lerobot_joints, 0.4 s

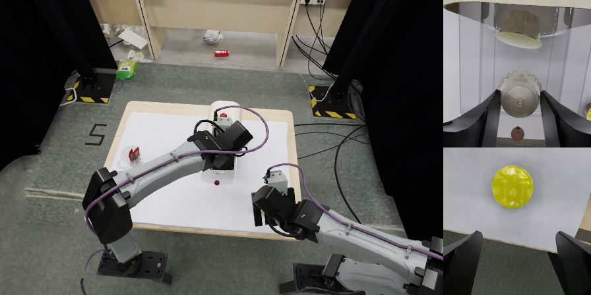R joints 58 70 42 -36 24 40, 177 -118 92, 57 13 -81, 22 -97 0, 78. L joints -47 100 87 -52 -28 -43, 308 58 168, 59 4 -81, 3 -100 -2, 41. Camera -88 25 880, 54 3 -84, 7 -100 1
{"right_j1.pos": 58.4, "right_j2.pos": 70.0, "right_j3.pos": 42.2, "right_j4.pos": -35.9, "right_j5.pos": 24.5, "right_j6.pos": 39.5, "right_grip.pos": 89, "left_j1.pos": -47.3, "left_j2.pos": 100.0, "left_j3.pos": 87.3, "left_j4.pos": -52.4, "left_j5.pos": -27.6, "left_j6.pos": -42.7, "left_grip.pos": 47}

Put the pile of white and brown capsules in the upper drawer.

{"right_j1.pos": 55.1, "right_j2.pos": 80.1, "right_j3.pos": 42.1, "right_j4.pos": -25.0, "right_j5.pos": 22.8, "right_j6.pos": 35.3, "right_grip.pos": 90, "left_j1.pos": -43.2, "left_j2.pos": 105.3, "left_j3.pos": 86.4, "left_j4.pos": -43.2, "left_j5.pos": -25.3, "left_j6.pos": -38.3, "left_grip.pos": 35}
